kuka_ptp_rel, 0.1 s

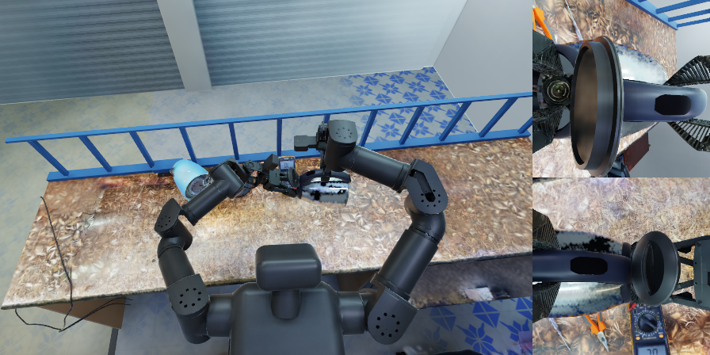R joints -124 -36 106 -97 -28 61 85, 495 -173 303, 1 2 -100, 100 -6 0, 30. L joints -72 30 -70 -84 49 24 -49, 510 -102 196, -4 -89 -46, -100 5 -1, 34. Camera -121 29 1226, 56 1 -83, -2 -100 -3

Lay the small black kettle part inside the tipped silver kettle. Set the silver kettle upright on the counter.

R: GRIP(0.0)
L: GRIP(48.7)
